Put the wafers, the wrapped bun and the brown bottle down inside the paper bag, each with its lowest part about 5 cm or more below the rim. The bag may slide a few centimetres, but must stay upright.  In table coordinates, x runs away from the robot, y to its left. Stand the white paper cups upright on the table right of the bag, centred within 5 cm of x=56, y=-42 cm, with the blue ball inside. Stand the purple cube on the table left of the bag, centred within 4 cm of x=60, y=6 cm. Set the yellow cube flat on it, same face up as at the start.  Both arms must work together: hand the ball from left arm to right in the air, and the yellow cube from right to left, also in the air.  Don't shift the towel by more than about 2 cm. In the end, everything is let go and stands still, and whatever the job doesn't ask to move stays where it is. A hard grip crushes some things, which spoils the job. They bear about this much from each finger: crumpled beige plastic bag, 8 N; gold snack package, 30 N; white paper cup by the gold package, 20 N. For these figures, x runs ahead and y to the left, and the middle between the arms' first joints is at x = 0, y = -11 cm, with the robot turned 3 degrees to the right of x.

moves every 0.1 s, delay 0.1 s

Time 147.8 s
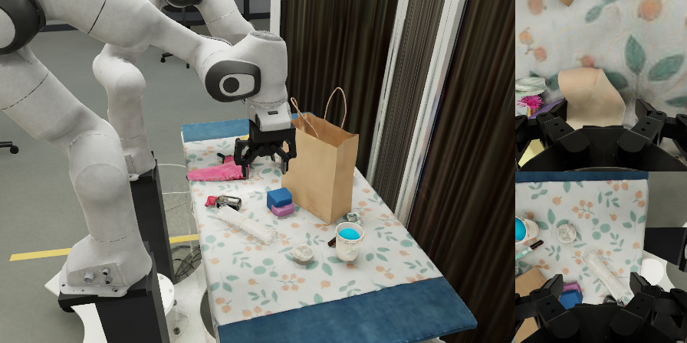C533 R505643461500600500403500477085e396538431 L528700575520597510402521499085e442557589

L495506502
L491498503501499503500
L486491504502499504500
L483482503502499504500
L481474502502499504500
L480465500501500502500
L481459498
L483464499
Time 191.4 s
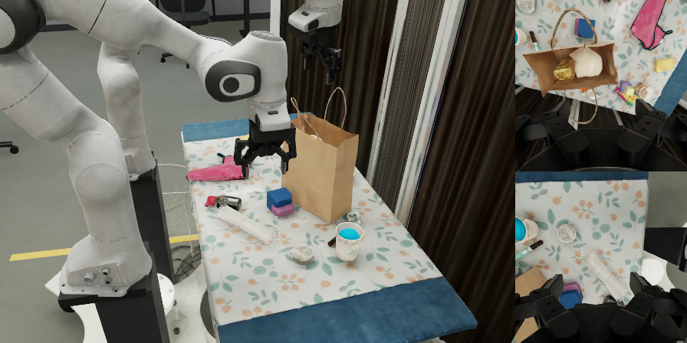C533 R505643461500600500403500477085e396538431 L542605530504598518444487582085e430545565

L480503529499501494500
L481502520499502495500
L484501516498502496500
L487500516499502496500
L490499515499502496500
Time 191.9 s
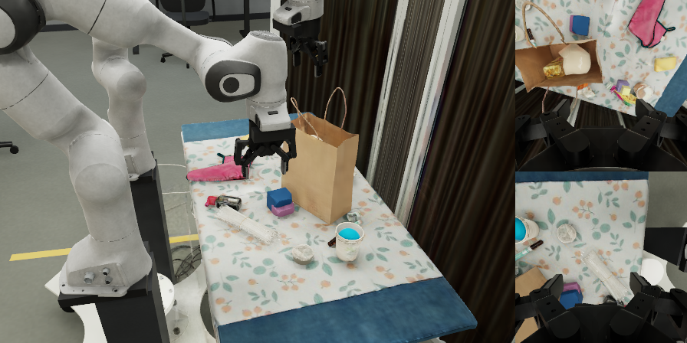C533 R505643461500600500403500477085e396538431 L536606541509599513443495582085e413538561

L492499512499502496500
L493499509499502497500
L494500507499502497500
L494500506499503498500
L495500506499503498500
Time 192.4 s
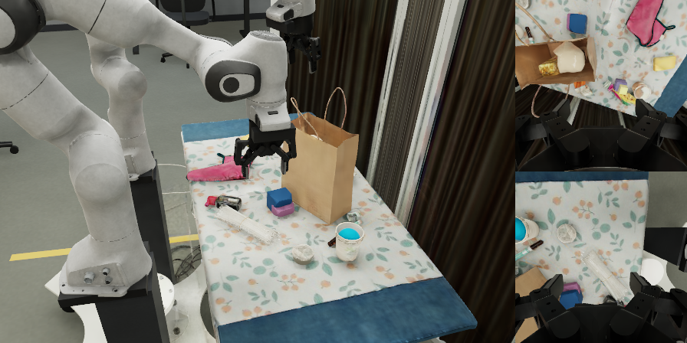C533 R505643461500600500403500477085e396538431 L533605546512599510443499582085e406537557

L496500504500503498500
L498500501501502498500
L499500498
L500500496
L500500496
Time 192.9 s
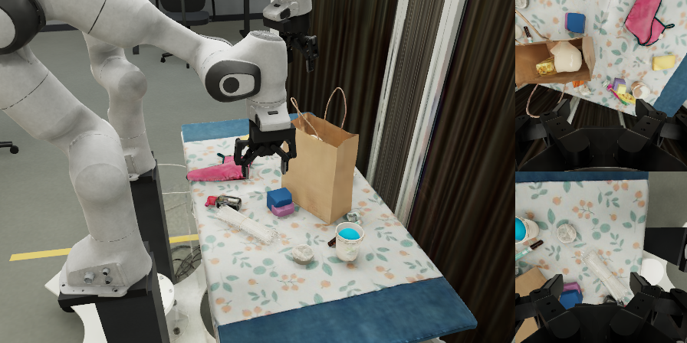C533 R505643461500600500403500477085e396538431 L532605548513599510443500582085e404537555

L501500496
L500500496
L500500497
L500500497
hold
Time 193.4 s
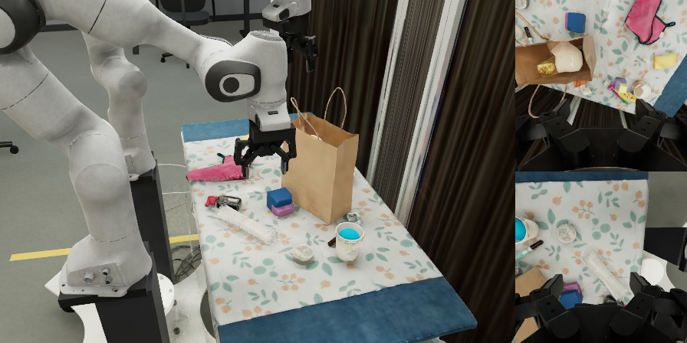C533 R505643461500600500403500477085e396538431 L532605547514598510444500583085e403537555

hold
hold
hold
hold
hold
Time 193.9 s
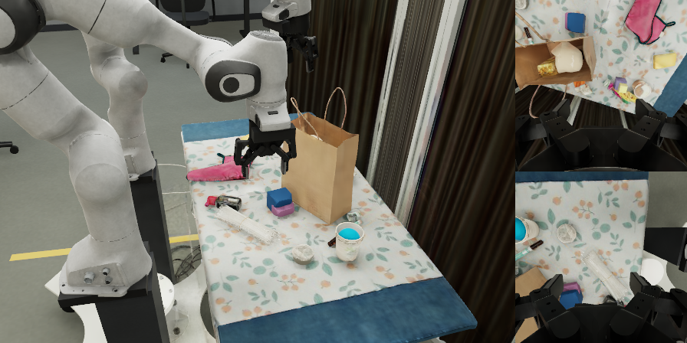C533 R505643461500600500403500477085e396538431 L532605547514598510445500583085e403537555

hold
hold
hold
hold
hold
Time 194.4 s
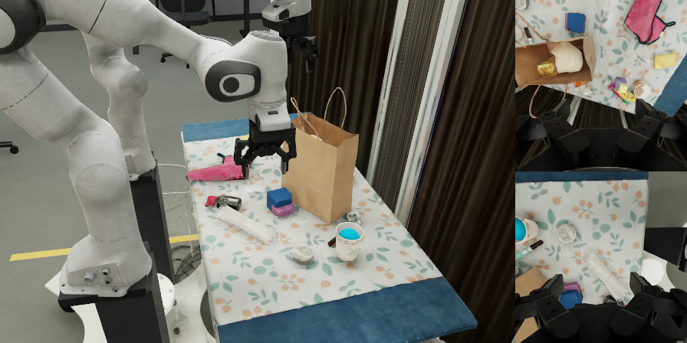C533 R505643461500600500403500477085e396538431 L532605547514598510445500583085e403537554

hold
hold
hold
hold
hold
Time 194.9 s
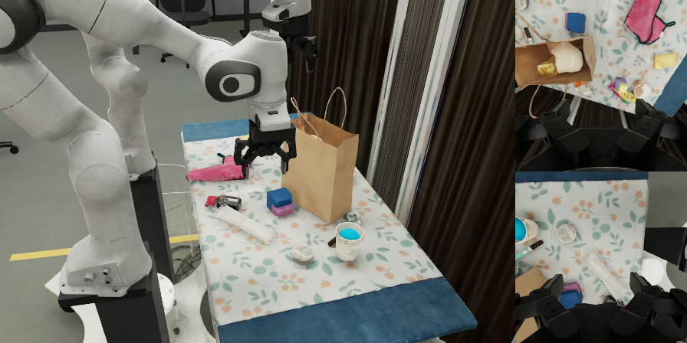C533 R505643461500600500403500477085e396538431 L532605547514598510445500583085e403537554

done
